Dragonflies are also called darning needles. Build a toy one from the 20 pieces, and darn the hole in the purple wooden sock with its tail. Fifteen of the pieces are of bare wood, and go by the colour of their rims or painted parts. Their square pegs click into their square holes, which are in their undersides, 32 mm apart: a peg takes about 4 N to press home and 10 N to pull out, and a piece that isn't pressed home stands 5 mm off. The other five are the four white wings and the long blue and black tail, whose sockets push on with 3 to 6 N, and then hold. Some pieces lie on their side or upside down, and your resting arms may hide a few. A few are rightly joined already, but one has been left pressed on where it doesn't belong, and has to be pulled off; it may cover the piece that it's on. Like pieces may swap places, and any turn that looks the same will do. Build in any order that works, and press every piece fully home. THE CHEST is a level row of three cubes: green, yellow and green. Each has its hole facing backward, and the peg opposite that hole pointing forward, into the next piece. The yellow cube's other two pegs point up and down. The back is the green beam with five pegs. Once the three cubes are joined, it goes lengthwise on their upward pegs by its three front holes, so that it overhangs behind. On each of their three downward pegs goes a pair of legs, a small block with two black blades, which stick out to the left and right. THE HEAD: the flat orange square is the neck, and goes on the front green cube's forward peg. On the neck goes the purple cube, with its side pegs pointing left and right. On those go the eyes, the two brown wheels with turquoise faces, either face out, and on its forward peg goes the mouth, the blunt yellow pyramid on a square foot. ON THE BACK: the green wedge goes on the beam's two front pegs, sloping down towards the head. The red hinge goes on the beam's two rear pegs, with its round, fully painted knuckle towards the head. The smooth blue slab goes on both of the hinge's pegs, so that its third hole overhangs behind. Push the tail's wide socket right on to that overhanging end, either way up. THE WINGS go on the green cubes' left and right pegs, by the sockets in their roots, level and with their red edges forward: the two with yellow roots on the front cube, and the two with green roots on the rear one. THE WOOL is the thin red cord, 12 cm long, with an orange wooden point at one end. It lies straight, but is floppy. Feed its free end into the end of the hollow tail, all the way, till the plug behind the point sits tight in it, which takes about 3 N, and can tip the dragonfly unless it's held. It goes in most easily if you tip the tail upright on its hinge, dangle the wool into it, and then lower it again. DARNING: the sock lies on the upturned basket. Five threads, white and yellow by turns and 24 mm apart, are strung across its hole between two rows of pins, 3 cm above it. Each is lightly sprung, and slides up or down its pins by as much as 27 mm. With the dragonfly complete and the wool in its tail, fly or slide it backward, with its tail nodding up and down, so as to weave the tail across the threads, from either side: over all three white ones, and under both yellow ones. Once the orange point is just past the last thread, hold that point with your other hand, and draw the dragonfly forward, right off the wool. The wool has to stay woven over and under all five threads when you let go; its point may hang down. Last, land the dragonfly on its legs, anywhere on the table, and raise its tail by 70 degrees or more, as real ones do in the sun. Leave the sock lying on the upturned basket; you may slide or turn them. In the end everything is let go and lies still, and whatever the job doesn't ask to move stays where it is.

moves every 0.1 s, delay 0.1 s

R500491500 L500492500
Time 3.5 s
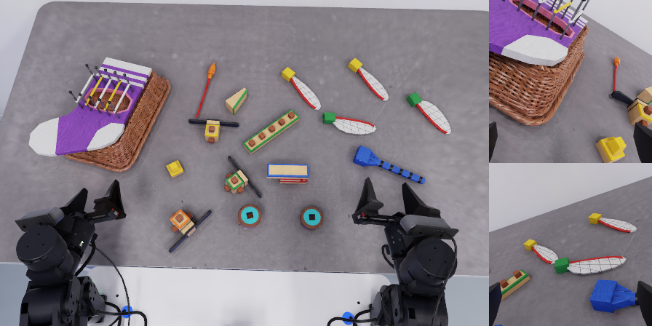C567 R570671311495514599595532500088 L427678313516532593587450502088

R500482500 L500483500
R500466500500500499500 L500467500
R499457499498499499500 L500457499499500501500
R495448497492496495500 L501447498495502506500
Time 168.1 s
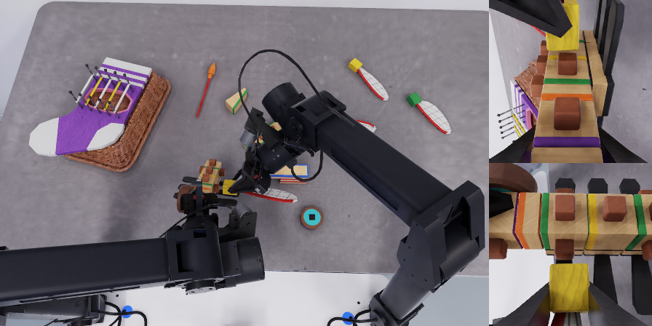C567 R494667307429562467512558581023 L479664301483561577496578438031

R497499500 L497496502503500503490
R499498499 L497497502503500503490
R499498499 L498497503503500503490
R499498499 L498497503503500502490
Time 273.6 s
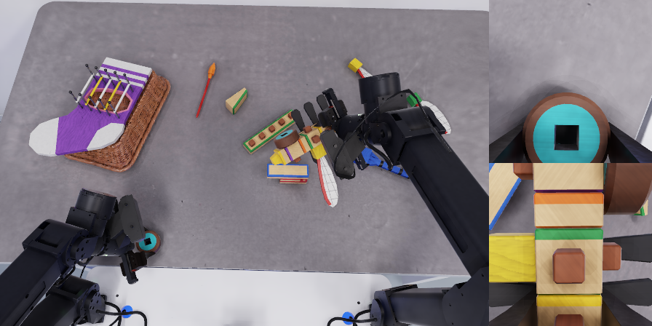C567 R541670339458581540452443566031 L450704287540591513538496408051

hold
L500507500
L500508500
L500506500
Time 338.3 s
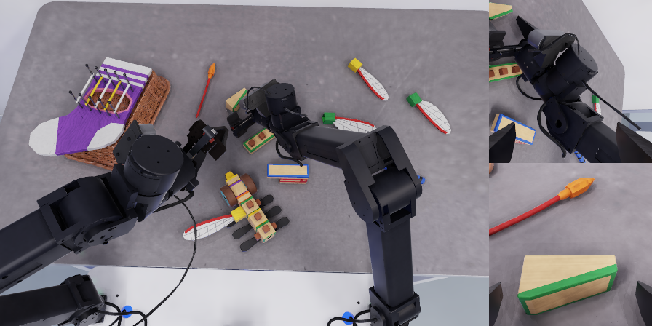C567 R498701377445549568576497564086 L489638320551550570555418519064

R490511509
R492510507
R496506504
R499504500
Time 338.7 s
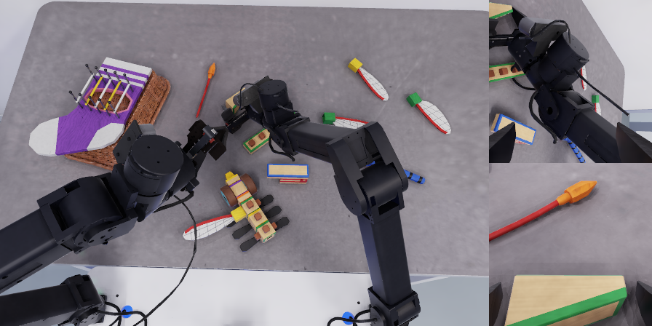C567 R495703381445549567576497565086 L489638320551550570555418519064

R500503499500500499460
R500503499500500499460
R500503499500501500475
R500503499499501500485
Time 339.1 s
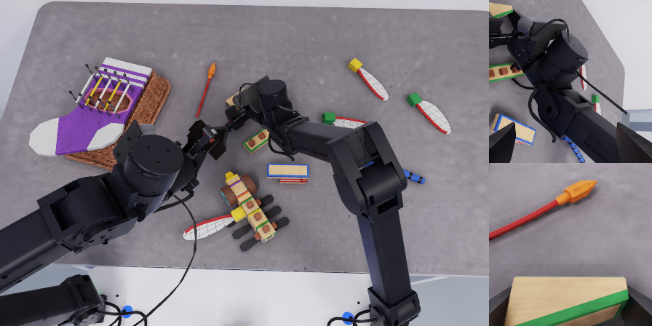C567 R495703381445549568576497565063 L489638320551550570555418519064

R500503499499501500485
R500503499499501499485
R500501499
R500499499
R500492498
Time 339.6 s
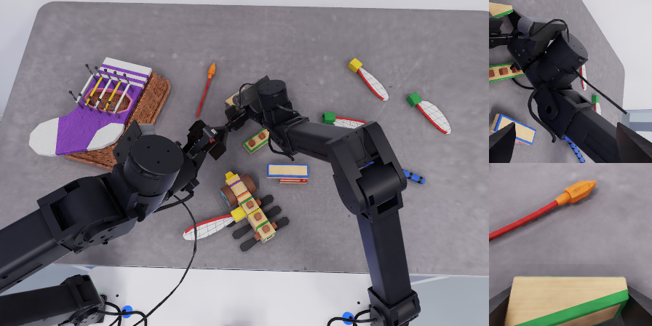C567 R495703381445549567576497565063 L489638320551550570555418519064

R500486498
R499479499
R499476500
R500484500
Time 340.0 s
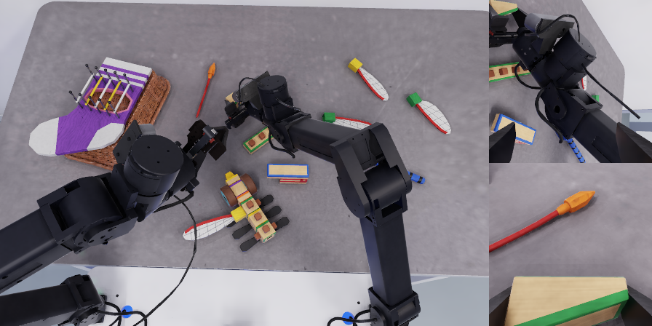C567 R495698381445550567576497565063 L489638320551550570555418519064

R500493499
hold
hold
hold
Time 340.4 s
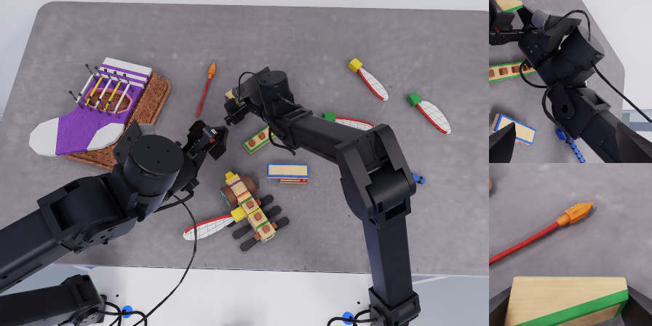C567 R495696381445550567576497564063 L489638320551550570555418519064

hold
hold
hold
hold
hold
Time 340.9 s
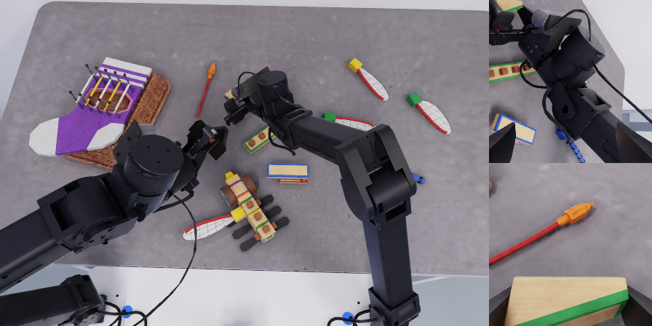C567 R495696380446550568577496564063 L489638320551550570555418519064

R505499492496501499490
R511497485493502498490
R519495473487504495490
R526495464481506493490
R534495453476508491490
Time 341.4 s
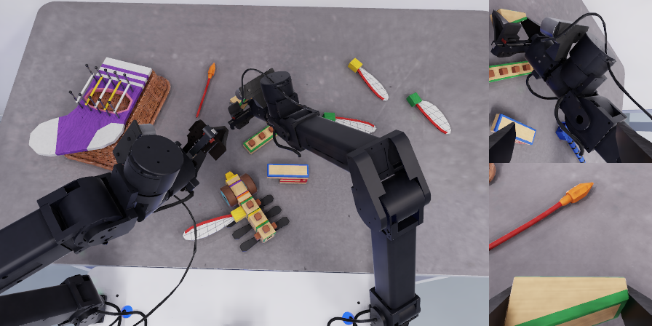C567 R502692369453565560580503560063 L489638320551550570555418519064

R539496445472509490490
R542497441470510489490
R543497440469510489490
R544499440469510489490
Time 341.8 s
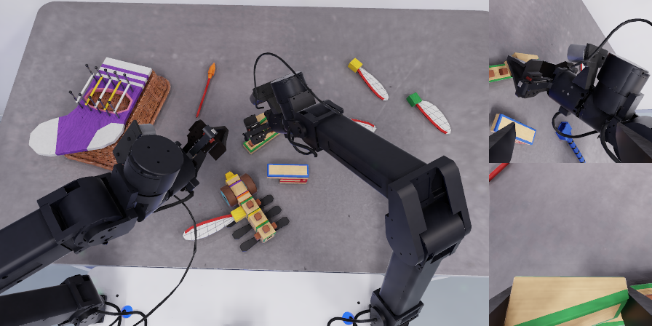C567 R514689351466585540586511549063 L489638320551550570555418519064

R543499440470510489490
R542500438470509488490
R539500435470509488490
R537502433470508488490
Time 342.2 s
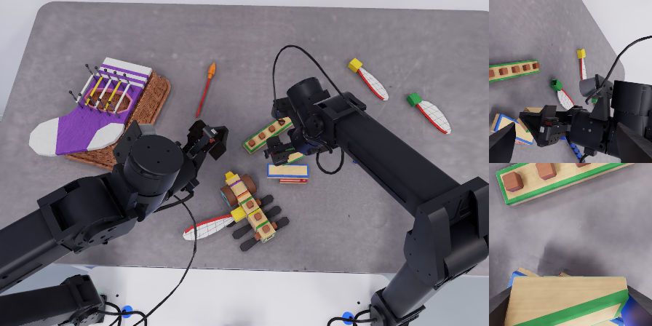C567 R530688326485599505594513532063 L489638320551550570555418519064

R536504431470507488490
R532510429471505487490
R529514430472503486490
R522519439477501487490
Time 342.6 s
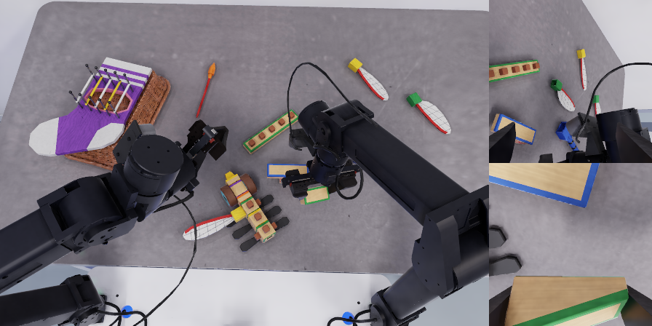C567 R541693301500596471597507523063 L489638320551550570555418519064

R516522449481500489490
R510523466487500492490
R507523479492500495490
R504517491497500498490
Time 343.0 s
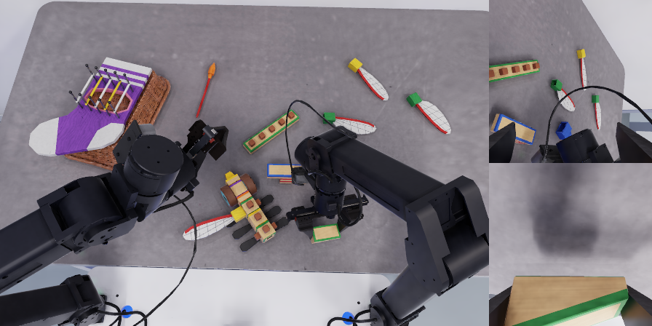C567 R544701290508590457597502523063 L489638320551550570555418519064

R502512496
R501506498
R502502497
R502499496
